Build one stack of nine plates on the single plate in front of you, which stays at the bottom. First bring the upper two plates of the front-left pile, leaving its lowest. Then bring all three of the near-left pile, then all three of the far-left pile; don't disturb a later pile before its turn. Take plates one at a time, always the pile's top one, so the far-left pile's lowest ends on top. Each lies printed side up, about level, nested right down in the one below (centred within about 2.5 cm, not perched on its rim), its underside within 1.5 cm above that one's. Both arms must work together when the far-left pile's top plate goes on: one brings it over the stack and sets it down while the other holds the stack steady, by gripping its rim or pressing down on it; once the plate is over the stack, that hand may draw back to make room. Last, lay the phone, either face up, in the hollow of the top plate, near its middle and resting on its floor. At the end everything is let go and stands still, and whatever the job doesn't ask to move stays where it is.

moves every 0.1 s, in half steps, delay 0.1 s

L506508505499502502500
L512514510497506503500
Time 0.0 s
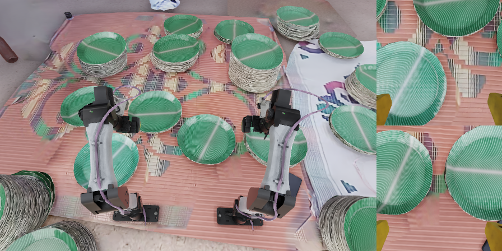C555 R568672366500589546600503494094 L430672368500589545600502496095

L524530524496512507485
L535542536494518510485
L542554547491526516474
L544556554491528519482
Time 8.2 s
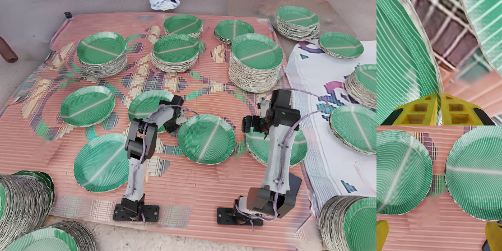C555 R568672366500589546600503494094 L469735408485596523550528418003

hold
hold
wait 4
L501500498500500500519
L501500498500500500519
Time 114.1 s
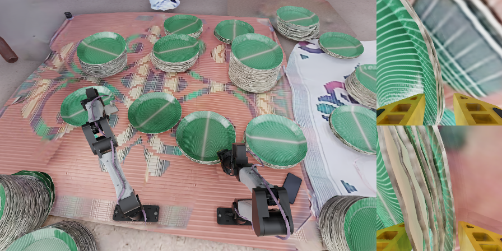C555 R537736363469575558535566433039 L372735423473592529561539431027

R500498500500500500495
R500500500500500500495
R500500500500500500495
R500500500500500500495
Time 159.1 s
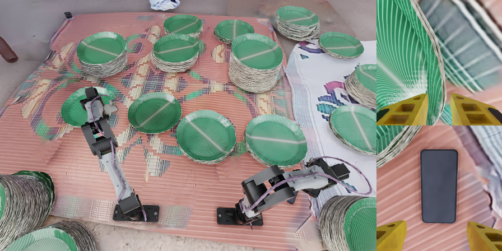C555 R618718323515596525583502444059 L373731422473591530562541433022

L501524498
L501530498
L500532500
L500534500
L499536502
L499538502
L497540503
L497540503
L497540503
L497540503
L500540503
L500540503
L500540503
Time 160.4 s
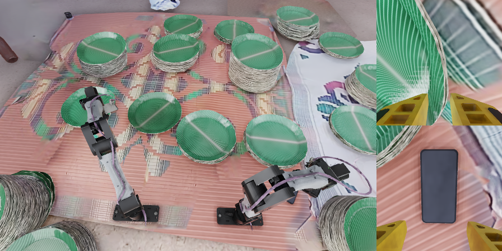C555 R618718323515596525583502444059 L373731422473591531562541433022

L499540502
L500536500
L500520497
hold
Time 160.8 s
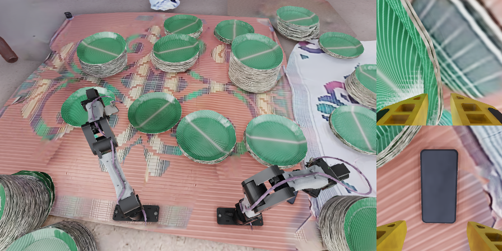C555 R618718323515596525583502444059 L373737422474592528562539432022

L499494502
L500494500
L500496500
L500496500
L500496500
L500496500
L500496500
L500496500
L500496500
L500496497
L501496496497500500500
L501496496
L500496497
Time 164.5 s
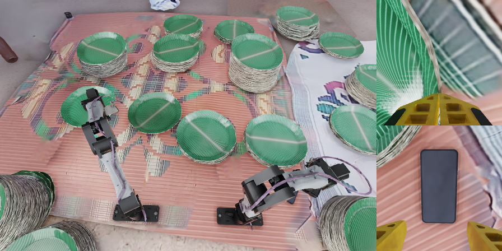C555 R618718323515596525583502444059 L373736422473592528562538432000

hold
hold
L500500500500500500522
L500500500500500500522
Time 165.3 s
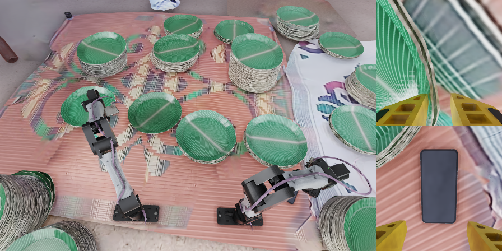C555 R618718323515596525583502444059 L373737422473592528562538432022

L497490503
L499490504
L499490504
L499490504
L499492504
L499492504
L499492504
L497492503
L497492503
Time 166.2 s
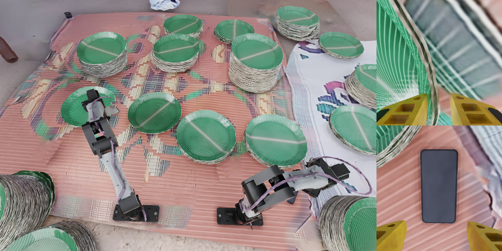C555 R618718323515596525583502444059 L373737422474592528562538432022

L499494502
L499494502
hold
hold
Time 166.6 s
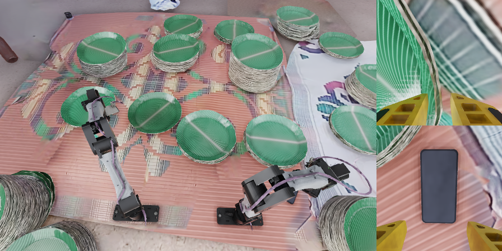C555 R618718323515596525583502444059 L373736423474592529562539432022

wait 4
L499498502
hold
hold
L503506497
L502510494
L502508494
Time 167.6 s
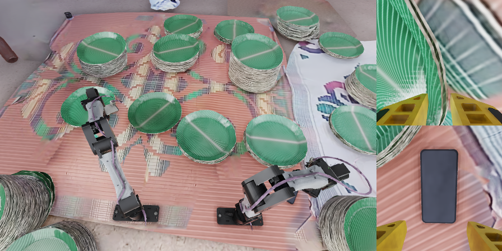C555 R618718323515596525583502444059 L373735423473592530562540433022

L501508496
L503508497
L503508497
L501506498
L500506497
L500506497
L501506498
L501506498
L501506498
L501506498
L501506498
L501506498
L500510497
L500512500
L499510502
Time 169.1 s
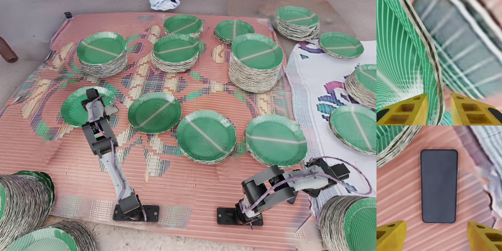C555 R618718323515596525583502444059 L373736423474592529562539432022

L497506503
L497506503
L499506504
L498504506
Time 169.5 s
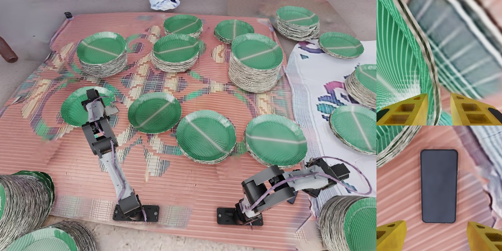C555 R618718323515596525583502444059 L373736422474592528562538432022

L498502506
L498502506
L499504504
L497504503
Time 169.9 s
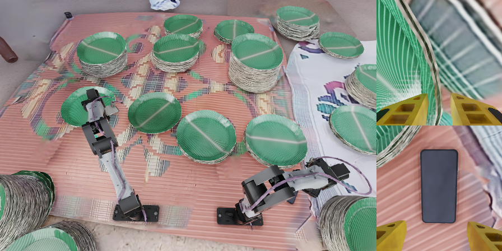C555 R618718323515596525583502444059 L373736423474592529562539432022

L499504502
L500504500
hold
hold
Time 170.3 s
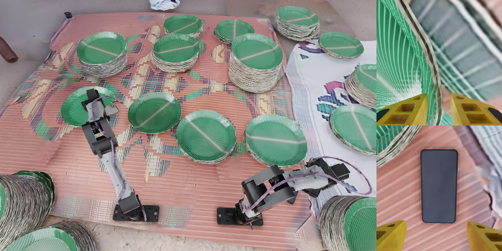C555 R618718323515596525583502444059 L373737423473592529562539432022

hold
L504490495
L508482491
L510474485
L513464482
L508464488
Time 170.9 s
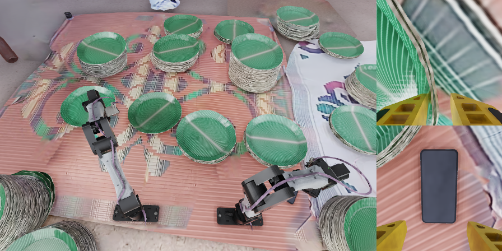C555 R618718323515596525583502444059 L373738422474593528562538432022

L504466493
L503472497
L501476498
L501480498
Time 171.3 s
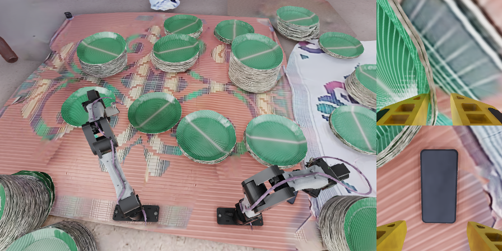C555 R618718323515596525583502444059 L373738422474592528562538432022

L500482500
L500484500
L500486500
L499488502
L499488502
L499488502
L499488502
L499488502
L499488502
L499488502
L499488502
L499488502
L500488500
L499488502
L499488502
L499488502
L500490500
L499490502
L499490502
L499490502
L500490500
L500492500
L500496500
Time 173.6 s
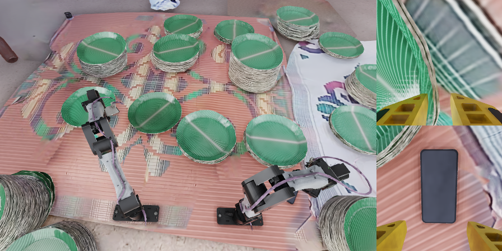C555 R618718323515596525583502444059 L373736422474592529562539432022

hold
L500504497
L500506497
L500504497
L501504498
L501504498
L501504498
L500504497
L500504497
L497506495
L492506491497502500500
L488506487
L486508485494502500500
L486506485
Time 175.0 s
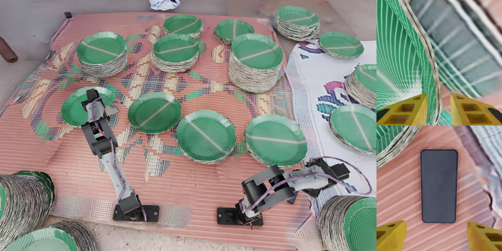C555 R618718323515596525583502444059 L373736421473592529562539432022

L489506488
L494504492
L494504495
L495504496
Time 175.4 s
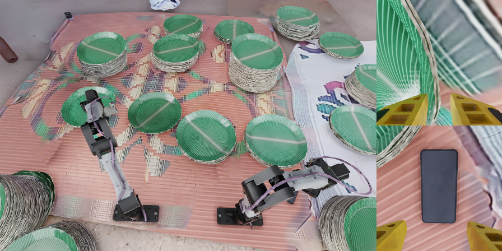C555 R618718323515596525583502444059 L372736421473592528563539432022

L495504496
L495504496
L495502496
L497502497
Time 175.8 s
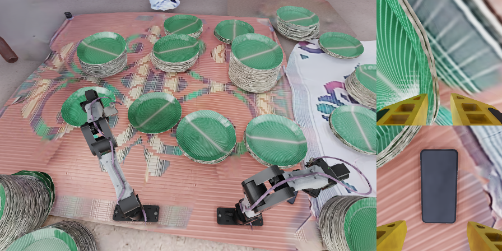C555 R618718323515596525583502444059 L372736420474592528562538431022

hold
hold
hold
L500502500500500500478
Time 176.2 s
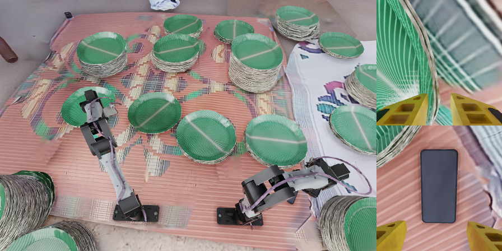C555 R618718323515596525583502444059 L372736420473592527562538431022

L500502500500500500478
L500502500500500500493
hold
hold
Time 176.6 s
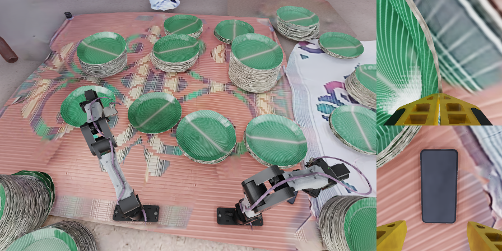C555 R618718323515596525583502444059 L371736420473592528562538431000

hold
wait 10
L502502501500500500517
L502500501500500500517
L502500501500500500512
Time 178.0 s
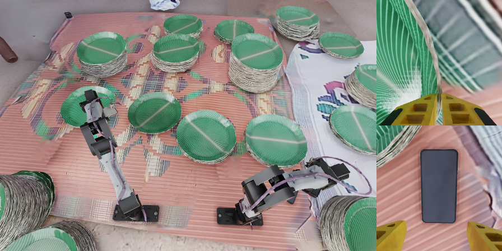C555 R618718323515596525583502444059 L371736420473592528562538431016

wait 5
L495500496
L490500494
L491500495
L491498495
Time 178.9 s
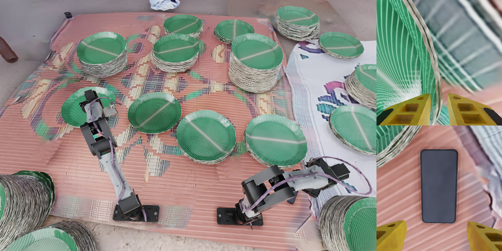C555 R618718323515596525583502444059 L371736420473592527562538431016

L493498496
L495498496
L495498496
L497500497
L496498499
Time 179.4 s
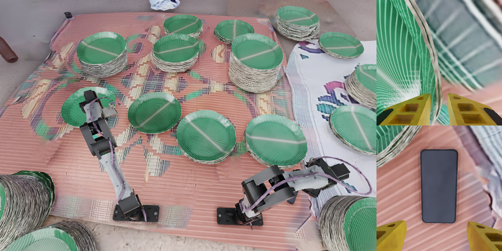C555 R618718323515596525583502444059 L371736419473592527562538431016

L497496500
hold
hold
L500496503
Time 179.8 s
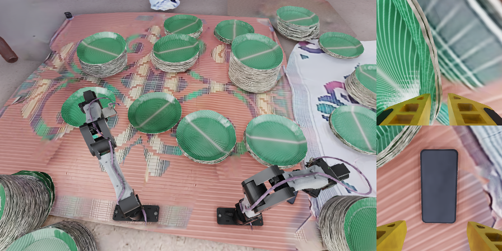C555 R618718323515596525583502444059 L370736419473592527562538431016

L500496503
L500498503
L500498503
L502498501502498501483
L500496503502498501483
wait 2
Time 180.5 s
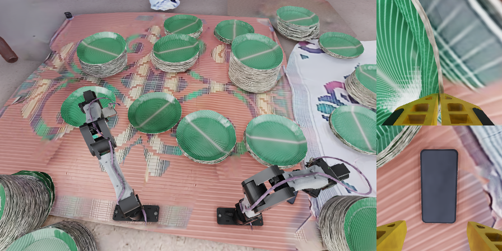C555 R618718323515596525583502444059 L370736419473592527561538431002

hold
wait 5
L498486499503500500498
L498474499
L501456498504500501498
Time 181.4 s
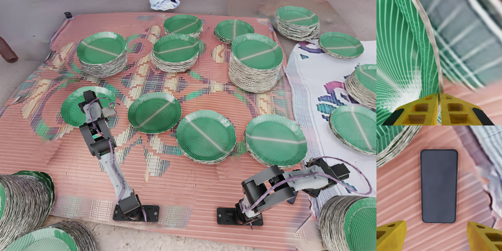C555 R618718323515596525583502444059 L370736419473592527562538432002

L503438500506500502498
L500418503510500506498
L498404506513502509498
L496404507516500512498
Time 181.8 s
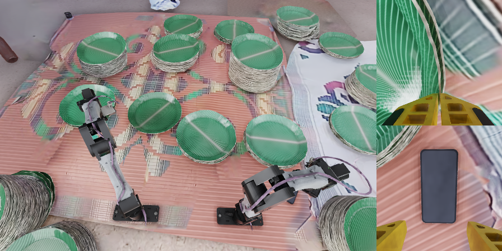C555 R618718323515596525583502444059 L371728418472591529562540432002

L495412509517500514498
L496430507515500513498
L496450507514502512498
L499476507509502508498
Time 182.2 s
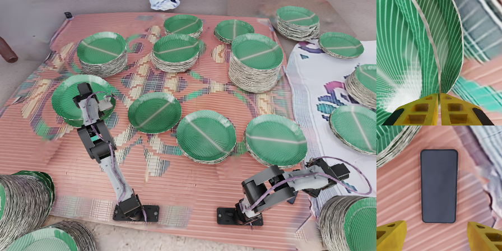C555 R618718323515596525583502444059 L370716418467587536560549436002

L498490509506502505498
L497492513503502505498
L497492513503502505498
L497490513505502504498
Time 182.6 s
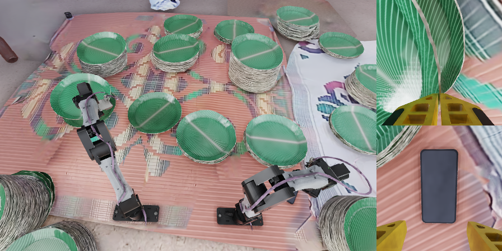C555 R618718323515596525583502444059 L370716417466587536559550437002

L498492514505502504498
L499492513505502504498
L498492511
L498494509
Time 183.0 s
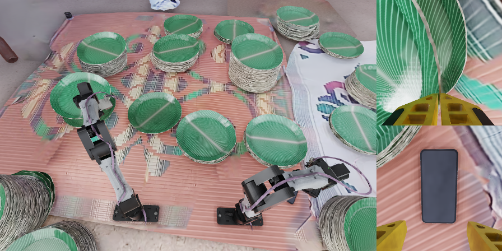C555 R618718323515596525583502444059 L370715419465586537559551437002

L497496503
L497496503
L497498500
hold
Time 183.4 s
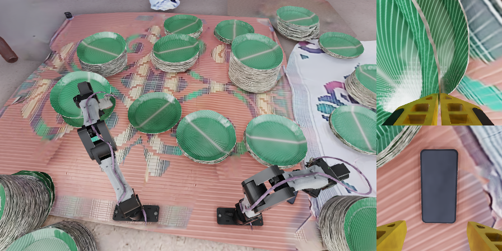C555 R618718323515596525583502444059 L370715419465585538558552437002

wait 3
L507498495498502499498
L514494491497504497498
L531486479493508496498
L549478468488512492498
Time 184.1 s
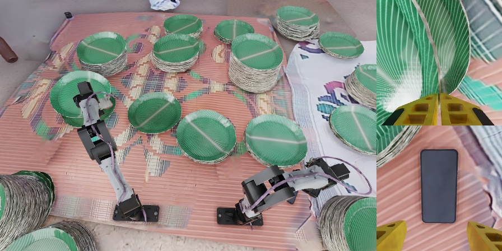C555 R618718323515596525583502444059 L370714419465586538557552436002

L571470455484518488498
L584470443478522486498
L576484446476520485498
L578492441475522483498
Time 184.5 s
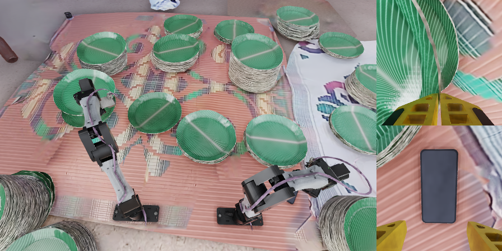C555 R618718323515596525583502444059 L378706415469588537552548430002

L582498436475524483498
L589490431476526485498
L573492444479522487498
L574494445485524490498
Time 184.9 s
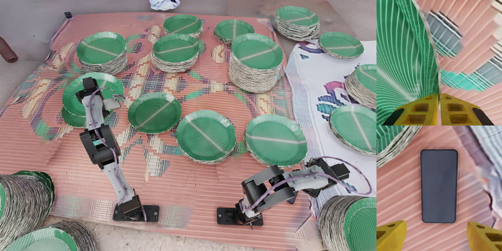C555 R618718323515596525583502444059 L387703409475591533547541422002

L577504442487526491498
L589506431489532491498
L572500451494526492498
L572500457495528493498
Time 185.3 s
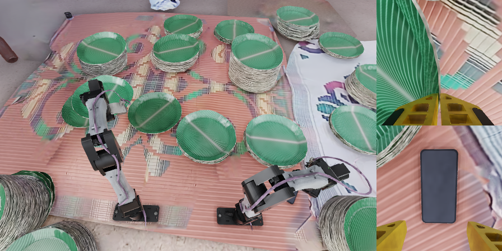C555 R618718323515596525583502444059 L399701400481593532536537414002

L574506458495530493498
L586518447492536493498
L591514447495540493498
L591510450498542493498
